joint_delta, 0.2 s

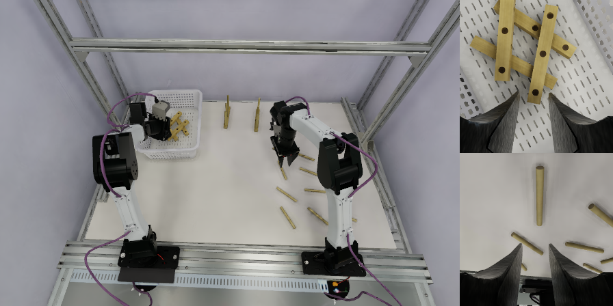R joints 21 124 103 -70 1 5, 355 -167 75, -1 0 -100, 27 -96 0, 29. L joints 10 116 75 -4 27 23, 507 333 63, 70 -33 -64, -41 -91 1, 33. Camera -181 15 928, 56 3 -83, 4 -100 -1

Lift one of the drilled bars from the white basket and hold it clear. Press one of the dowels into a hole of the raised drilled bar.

R494521457561501496499 L500514490521500498499
